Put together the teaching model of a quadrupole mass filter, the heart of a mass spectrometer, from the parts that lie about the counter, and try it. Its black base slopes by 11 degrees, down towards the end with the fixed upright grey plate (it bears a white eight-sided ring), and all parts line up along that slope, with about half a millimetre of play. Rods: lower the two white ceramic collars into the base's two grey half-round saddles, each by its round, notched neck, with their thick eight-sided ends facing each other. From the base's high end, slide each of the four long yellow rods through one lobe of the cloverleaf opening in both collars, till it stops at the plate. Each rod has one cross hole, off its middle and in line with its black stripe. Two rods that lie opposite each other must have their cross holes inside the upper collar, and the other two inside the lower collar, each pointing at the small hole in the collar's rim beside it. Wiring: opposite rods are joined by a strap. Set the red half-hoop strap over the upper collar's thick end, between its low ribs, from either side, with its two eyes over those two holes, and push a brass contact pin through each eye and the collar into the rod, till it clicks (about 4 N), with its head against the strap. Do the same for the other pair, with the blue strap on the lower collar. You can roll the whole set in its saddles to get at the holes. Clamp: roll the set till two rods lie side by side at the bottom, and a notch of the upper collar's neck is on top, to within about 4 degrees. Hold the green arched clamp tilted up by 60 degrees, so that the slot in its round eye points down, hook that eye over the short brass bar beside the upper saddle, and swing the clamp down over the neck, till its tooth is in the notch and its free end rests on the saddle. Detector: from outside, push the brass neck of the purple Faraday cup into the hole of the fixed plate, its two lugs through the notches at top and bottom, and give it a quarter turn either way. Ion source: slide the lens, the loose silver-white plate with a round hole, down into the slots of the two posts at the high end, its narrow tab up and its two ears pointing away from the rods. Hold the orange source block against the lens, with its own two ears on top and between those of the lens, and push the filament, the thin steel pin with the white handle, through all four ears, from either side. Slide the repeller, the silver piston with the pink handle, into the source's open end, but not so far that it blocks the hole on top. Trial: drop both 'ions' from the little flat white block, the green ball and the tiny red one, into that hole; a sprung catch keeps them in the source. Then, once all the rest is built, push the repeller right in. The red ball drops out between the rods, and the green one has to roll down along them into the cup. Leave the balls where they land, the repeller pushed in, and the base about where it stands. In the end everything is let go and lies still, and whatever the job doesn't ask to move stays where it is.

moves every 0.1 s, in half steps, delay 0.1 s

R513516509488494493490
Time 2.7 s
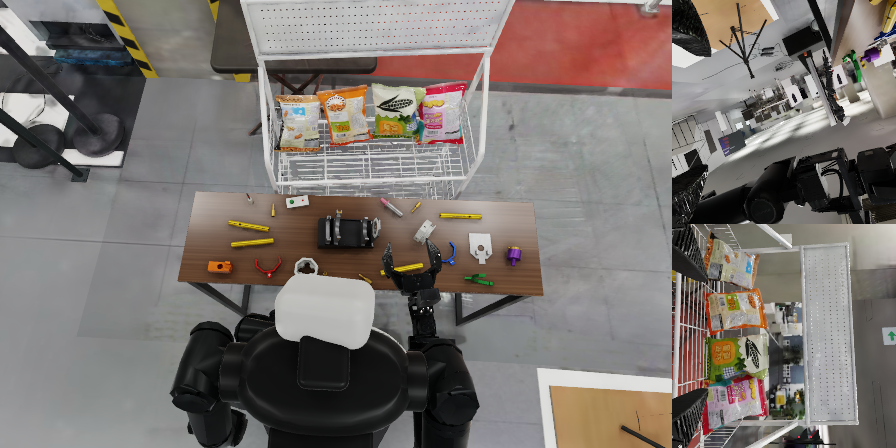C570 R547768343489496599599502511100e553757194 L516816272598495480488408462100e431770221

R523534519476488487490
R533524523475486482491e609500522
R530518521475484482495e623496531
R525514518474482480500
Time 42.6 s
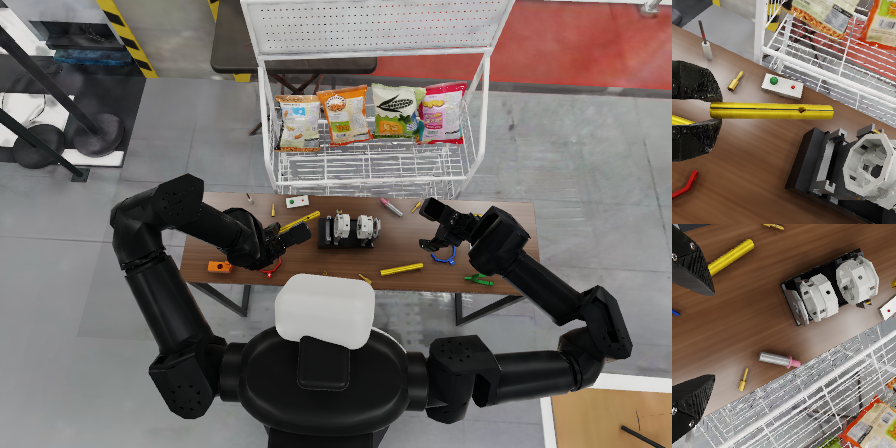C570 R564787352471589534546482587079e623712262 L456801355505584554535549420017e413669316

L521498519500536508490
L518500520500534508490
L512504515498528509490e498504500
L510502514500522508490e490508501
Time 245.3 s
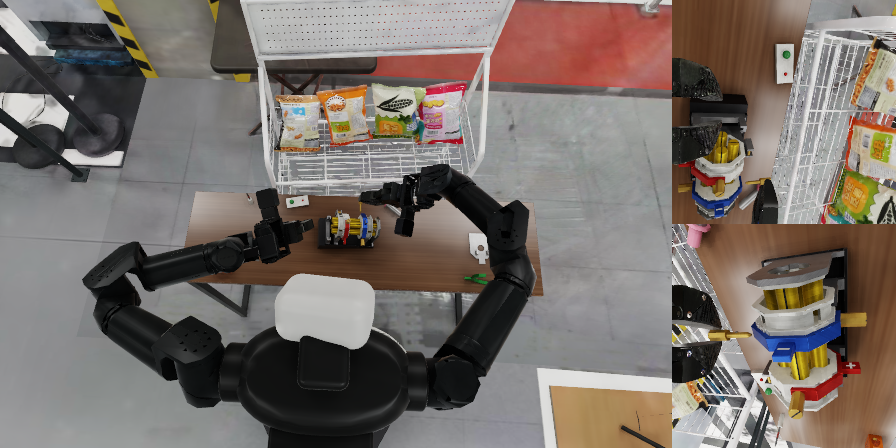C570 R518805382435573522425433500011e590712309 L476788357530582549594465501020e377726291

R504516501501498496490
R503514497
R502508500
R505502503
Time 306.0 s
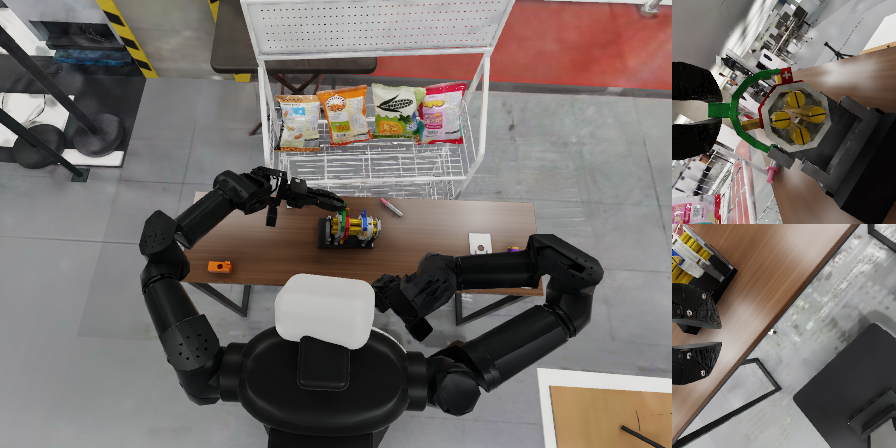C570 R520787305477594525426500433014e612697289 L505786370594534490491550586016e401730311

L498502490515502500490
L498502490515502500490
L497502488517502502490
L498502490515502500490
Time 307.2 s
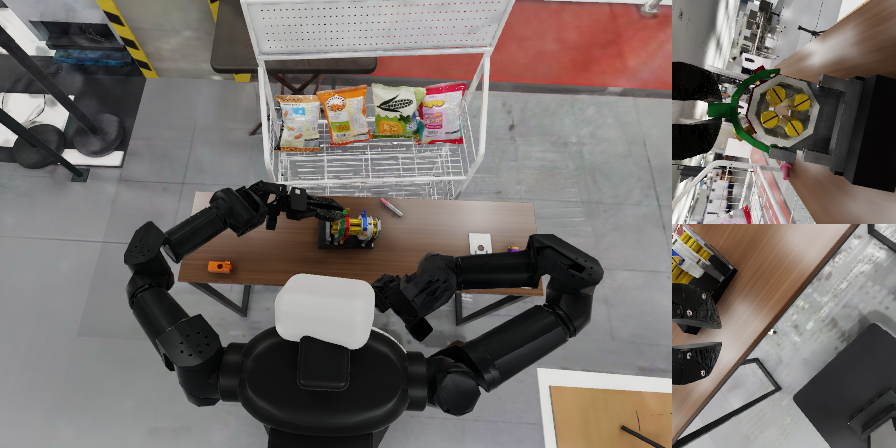C570 R520787305477594525426500433014e612697289 L505787363593536496497519598016e392731304

L496506493513502501490
L496506493515502500490
L496506491516502500490
L496506493513502501490
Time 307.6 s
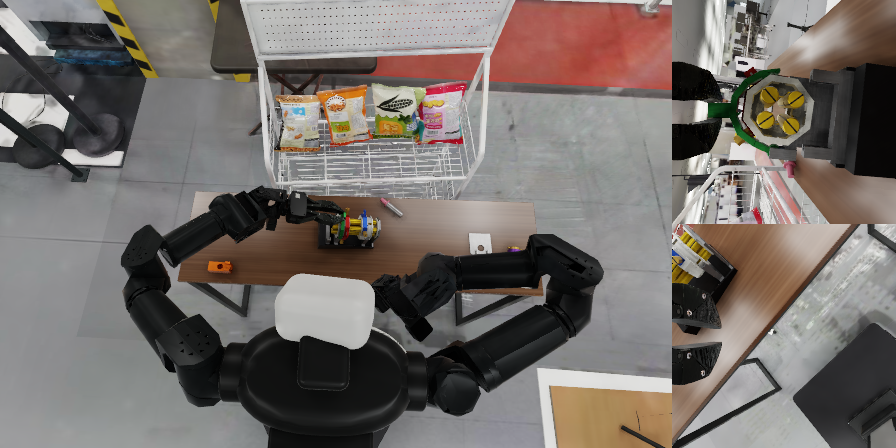C570 R520787305477594525426500433014e612697289 L505788361593536498499507600016e390732302

L497506495511502501490
L496506493515502500490
L496506493515502500490
L496506493515502500490
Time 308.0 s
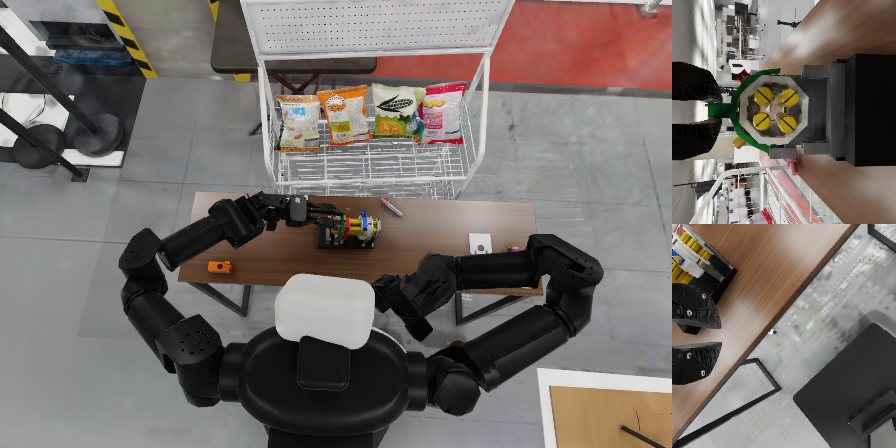C570 R520787305477594525426500433014e612697289 L504789360593537500501497600016e389732301

L497506495512502499490
L497506495510500499490
L497506497510500499490
L497506495511502501490
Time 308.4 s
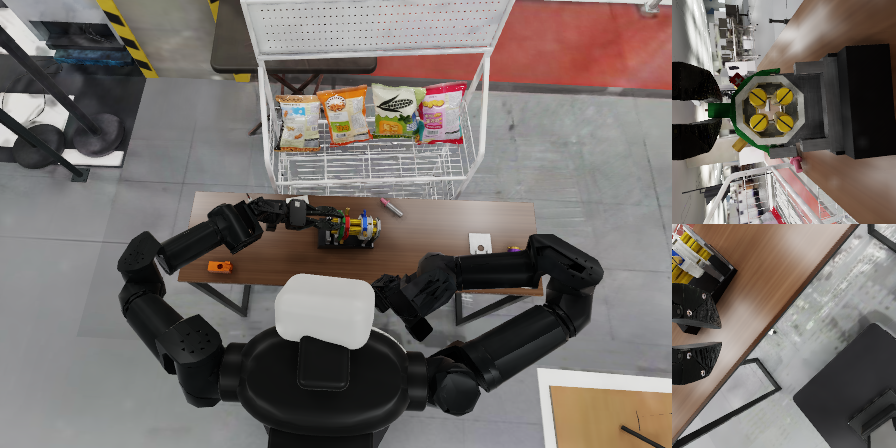C570 R520787305477594525426500433014e612697289 L504791359593536502503488599016e388733299

L497506497511502501490
L497506497510500499490
L497504497
L498504499
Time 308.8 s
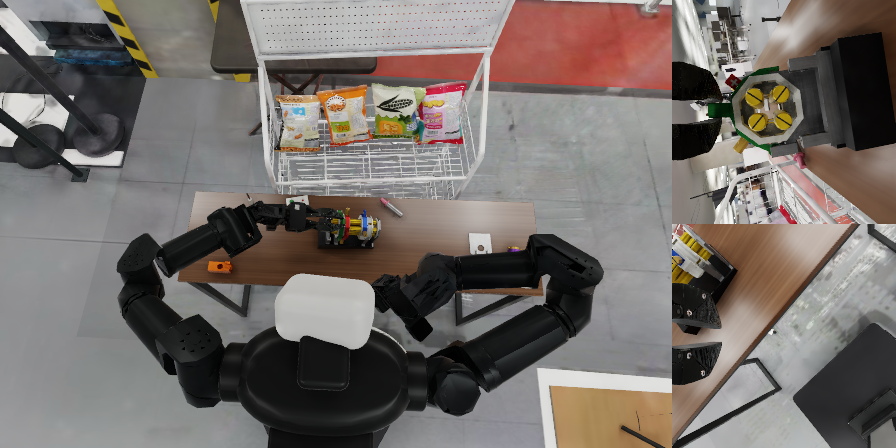C570 R520787305477594525426500433014e612697289 L504791358593536504504481598016e387733298

L498504499
L498504499
L498504499
L498504499
L498504499
L498504499
L498502499500500500514
L500500500500500500509
L500500500500500500507
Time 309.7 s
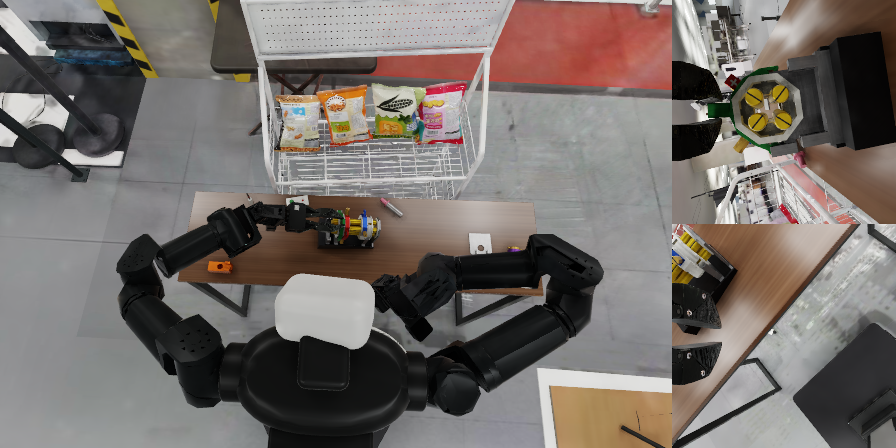C570 R520787305477594525426500433014e612697289 L503792357593537504504481598022e387733298

L502492501
L503490503
L503490503
L505490503
L505490503
L505490503
L505490503
L505490503
L505492503
L502494501
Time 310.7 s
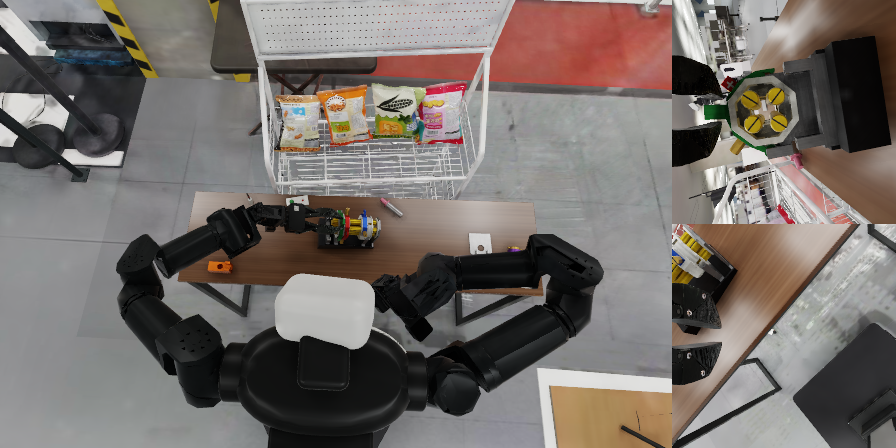C570 R520787305477594525426500433014e612697289 L503792358593536504504481598023e387733298

L502496501
hold
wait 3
R529504507500504500540 L482490501
R555508513498508499540 L463484499
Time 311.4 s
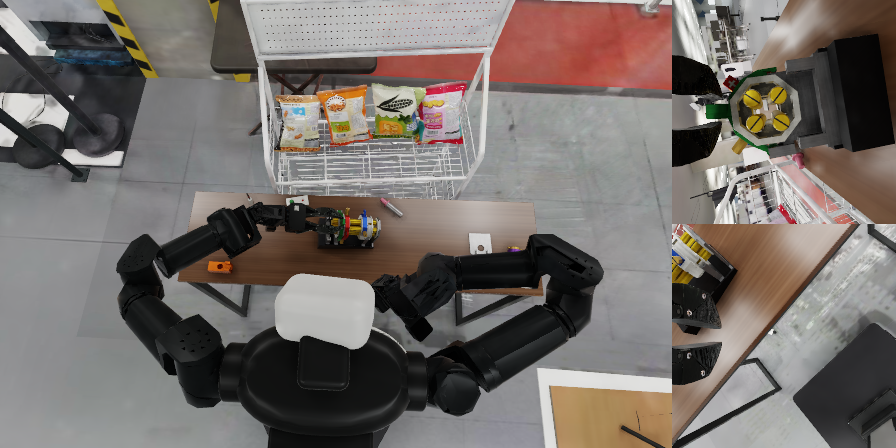C570 R521788306477594525426500433018e612697288 L503791358593536504504481598023e387733298

R569510520498512499536 L457486501
R570508524500512498518 L463488499
R572510523500514498507 L468488498
R543506516500508500500 L479492499
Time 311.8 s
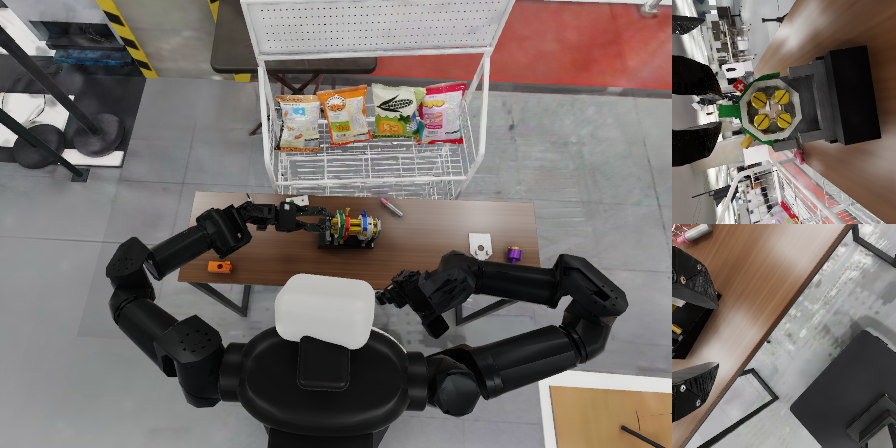C570 R534790309480595525421500438057e620698275 L496789357593536504503481598023e383731295

R545504515498510500500 L492496500
R560506518498512500500
R574508524500516498500
R547504515500510498500
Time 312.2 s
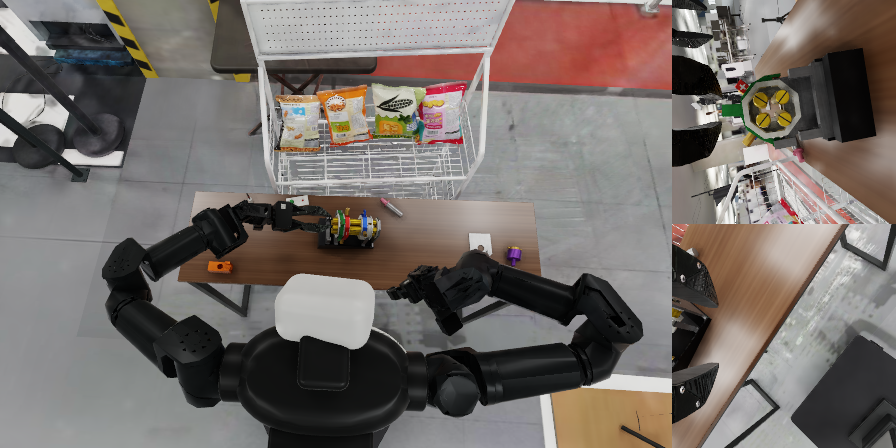C570 R545791311482595525417499444057e623700264 L495788358593536504503481598023e382730295

R545504515498512499500
R560506518498514500500
R574506524498518499500
R548502517500512498500
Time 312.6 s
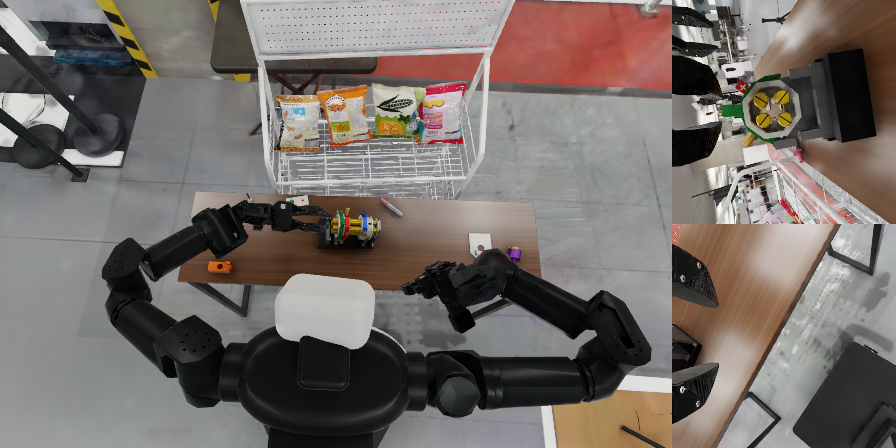C570 R556793314485596525412498452057e625702256 L494788357593536504503481598023e382730294

R546502517500512500500
R560506518498514500500
R574506524498518499500
R548502519500512498500
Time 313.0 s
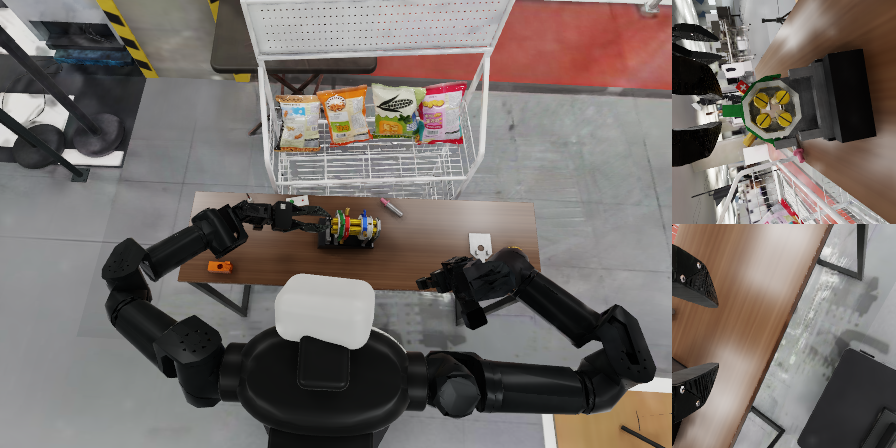C570 R567794317487596525408498461057e626704251 L494788357593536504503481598023e382730294

R548502519500514498500
R560504518498516499500
R576506522498520499500
R550502516500512500500
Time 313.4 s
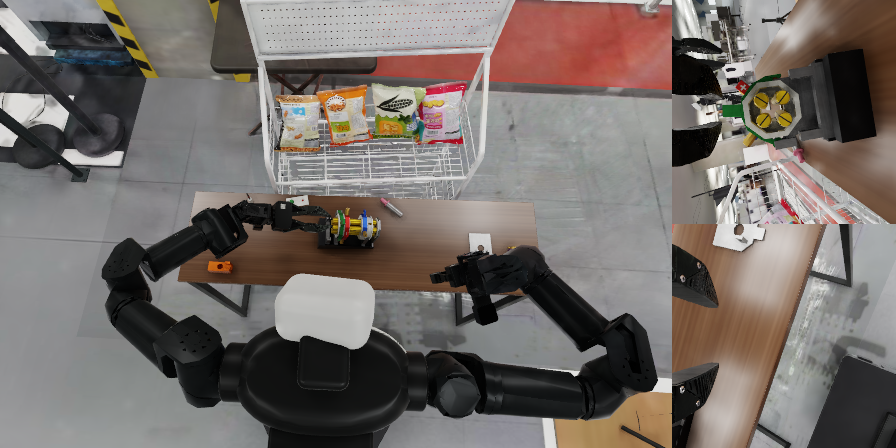C570 R578795320491597524405498470057e626704248 L494788357593536504503481598023e382730294

R550504516498512500500
R560506518498516499500
R576506524498520499500
R547502515498512500500
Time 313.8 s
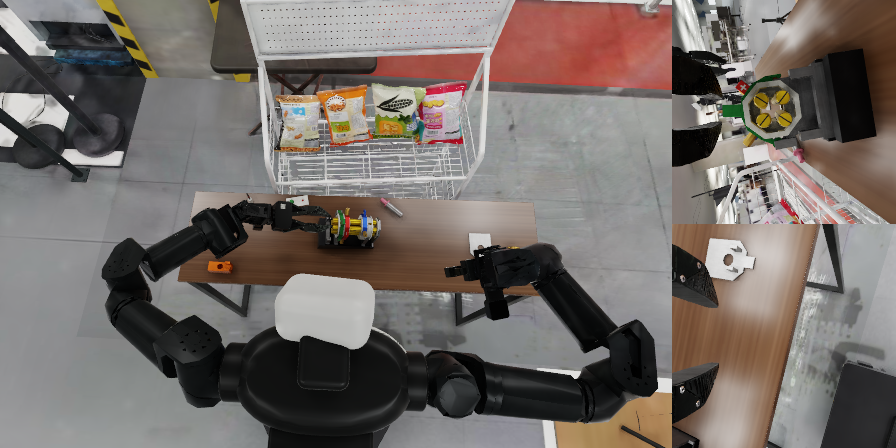C570 R590796323493597523402498480057e626705246 L494788357593536504503481598023e382730294

R550504516500512498500
R560506518498516499500
R576508522498518499500
R549506514498512499500
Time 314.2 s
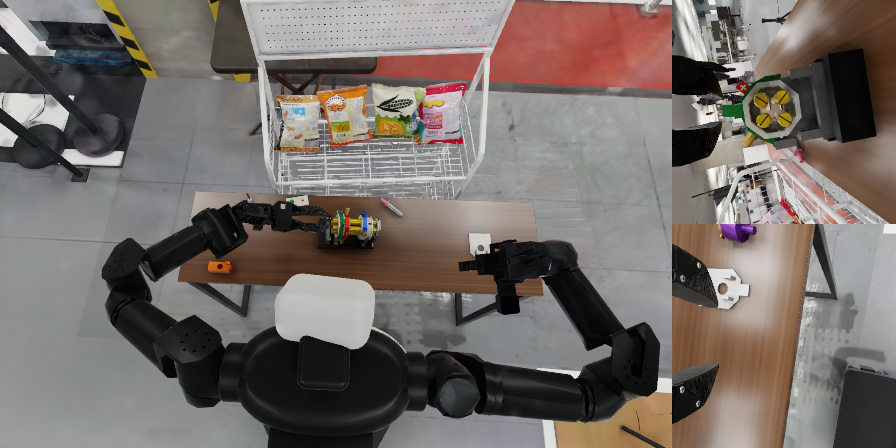C570 R601797326496597522400498490057e626704247 L494788357593536504503481598023e382730294

R549508512498512499500
R558510516498514499500
R575514518498518499500
R548508511498510499500
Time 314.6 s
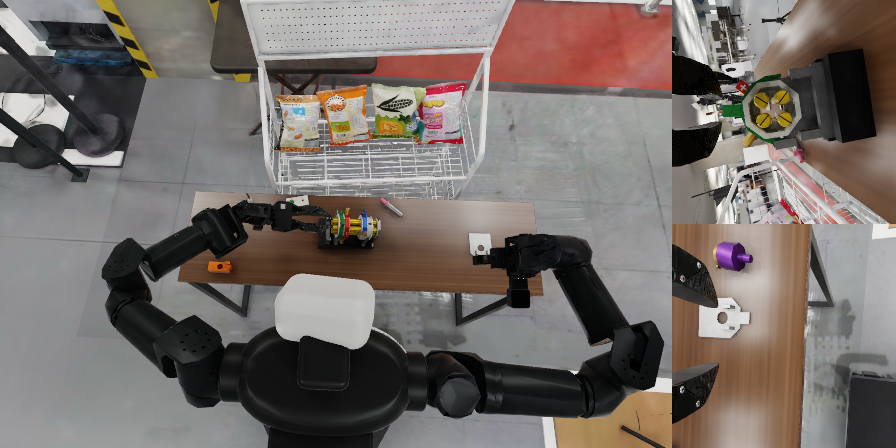C570 R612799330498598521400498500057e626704249 L494788357593536504503481598023e382730294

R550510510498510499500
R558514516498512500500
R575518518498516499500
R548512511498512499500
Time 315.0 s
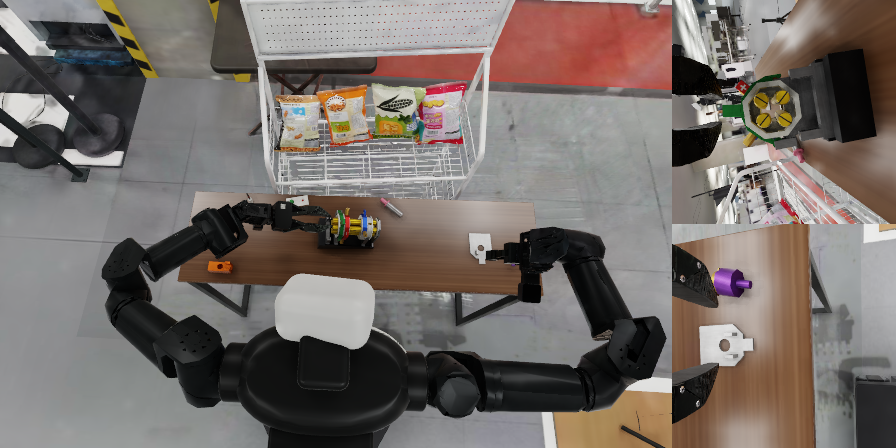C570 R623801333500598520400499508057e625703253 L494788357593536504503481598023e382730294

R546514511498510499500
R553520515498510499500
R562522517498512499500
R548518511498510499500
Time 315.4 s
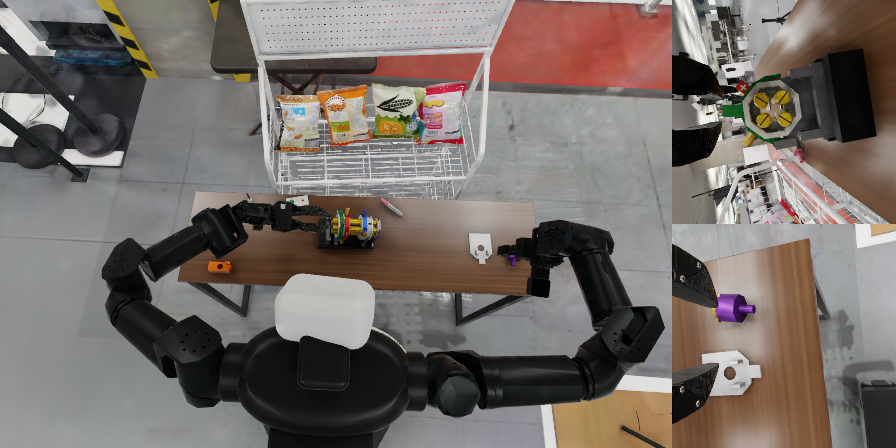C570 R633804336502598519401499515057e625702258 L494788357593536504503481598023e382730294

R535520508498506499500
R522524507498504499500
R520524505
R514520505500504500500
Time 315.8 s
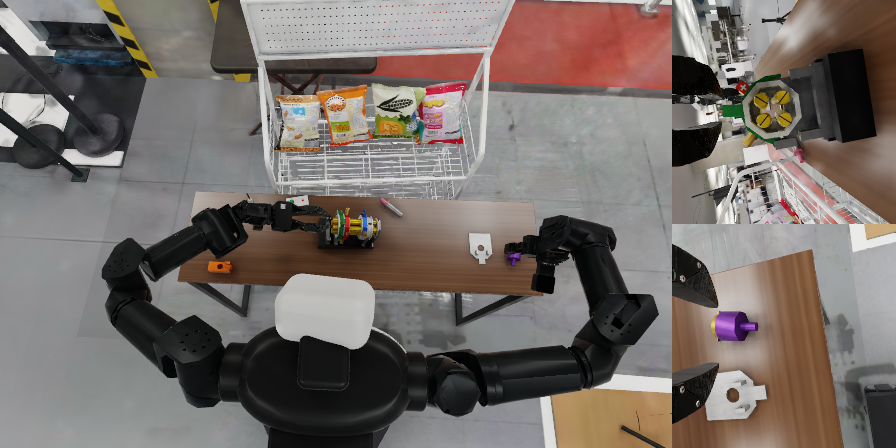C570 R639808337503598517402500519057e623702264 L494788357593536504503481598023e382730294

R513514503
R509512504
R509512504e496492516
R509512504500502498500
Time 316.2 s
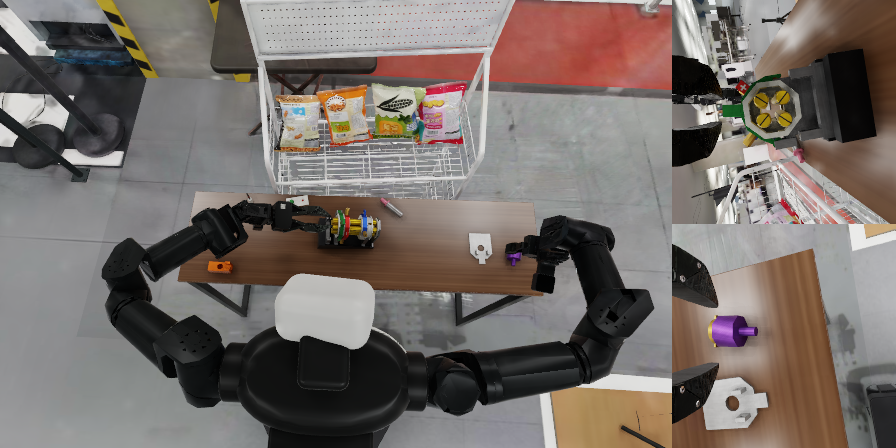C570 R641811338503598517402500521057e623702266 L494788357593536504503481598023e382730294

R511510503
R507506504
R502504501
hold
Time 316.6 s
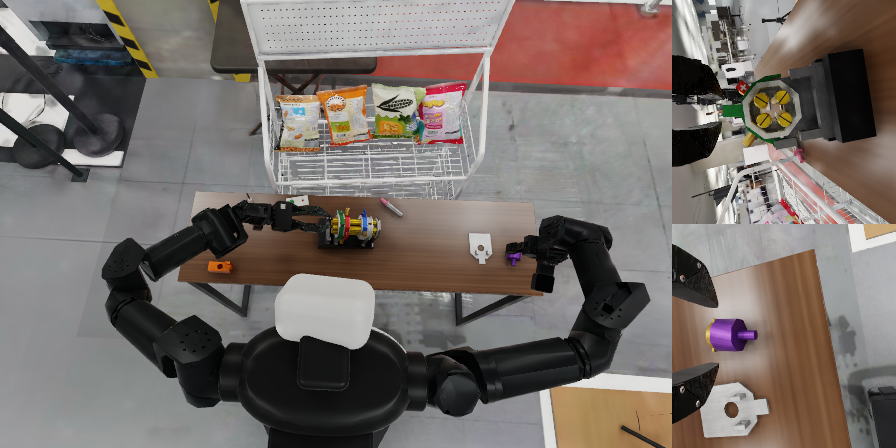C570 R642813339504598517402500521057e622702268 L494788357593536504503481598023e382730294

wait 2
R501518504
R501534506500502502500
R502534501
R506528499
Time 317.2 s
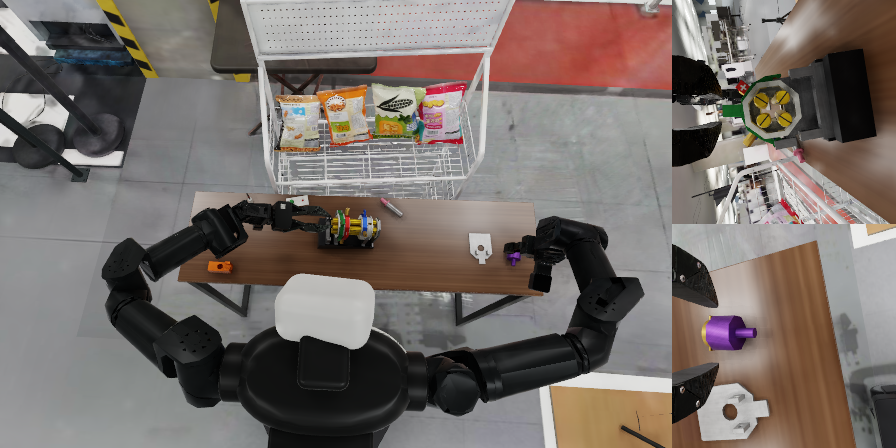C570 R642817340503598517402499522057e621703271 L494788357593536504503481598023e382730294

R502522501
R502520501
R502518501
R502512501
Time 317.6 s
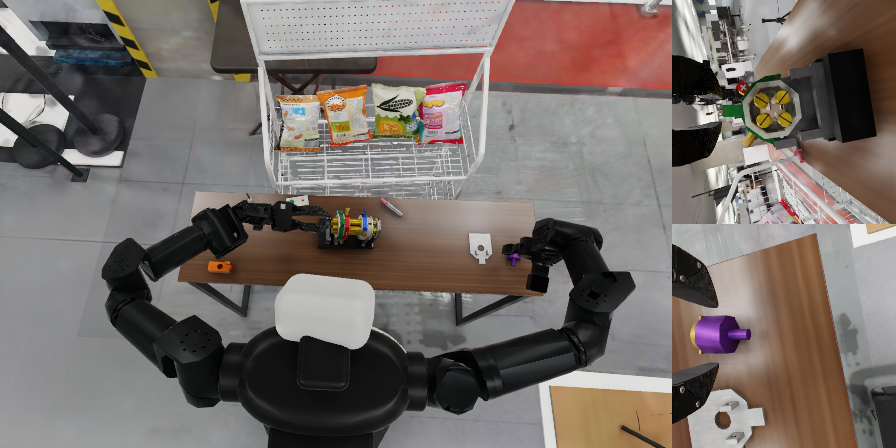C570 R643822340503598517402500522057e620704273 L494788357593536504503481598023e382730294

R502512500
R500514502
R500516502
R500508502500500500460
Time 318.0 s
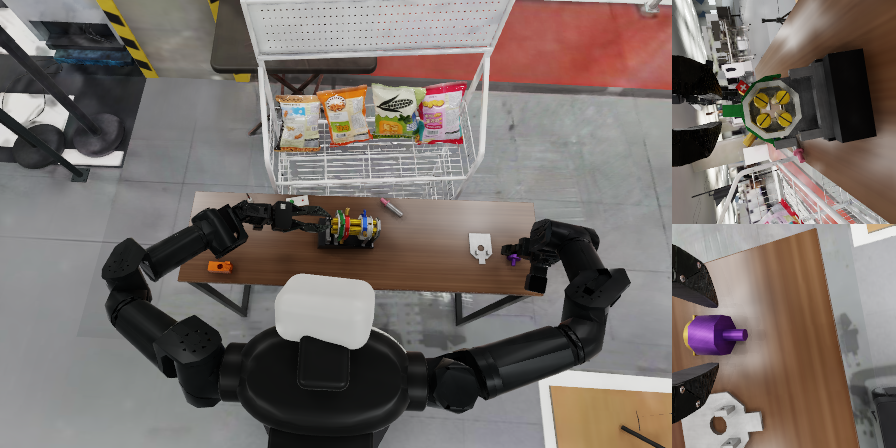C570 R643825341503598517402500522057e620705275 L494788357593536504503481598023e382730294

R502502500500500500460
R502500500500500500460
R502500500500500500460
R502500500500500498460
